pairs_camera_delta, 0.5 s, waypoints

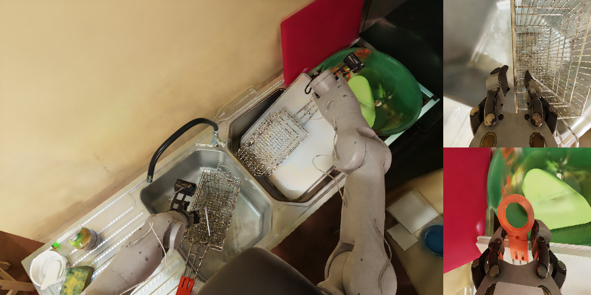R 442 -244 1275, 41 -23 88, 64 76 -10, 52. L -103 223 1150, 23 -4 97, 95 24 -21, 31. Camera 1305, 0 -40 -91

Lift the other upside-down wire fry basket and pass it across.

R: grip=-42 | L: position x=-1 y=+0 z=+0 rotation rx=-0.3 ry=+0.2 rz=-0.1 grip=+24
